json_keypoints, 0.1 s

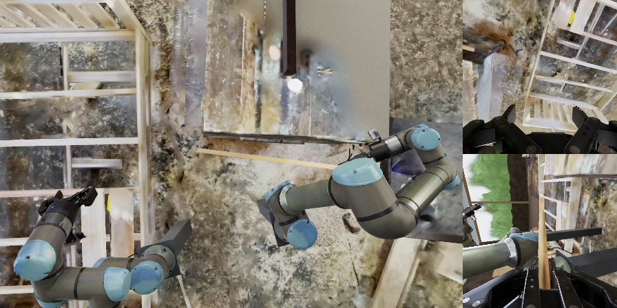R 210 -537 196, -13 94 -30, -4 -31 -95, 18. L 372 374 441, 52 1 -86, -2 100 1, 88. Camera 293 -75 1390, 6 -4 -100, -26 -97 2
{"right": {"points": [225.5, -650.8, 231.7, 210.3, -531.7, 213.5, 208.8, -543.3, 177.7]}, "left": {"points": [310.6, 372.7, 544.3, 371.6, 428.2, 441.8, 373.2, 320.7, 441.0]}}

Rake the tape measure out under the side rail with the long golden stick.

{"right": {"points": [222.3, -583.4, 184.8, 201.9, -468.2, 156.4, 200.3, -474.9, 137.5]}}
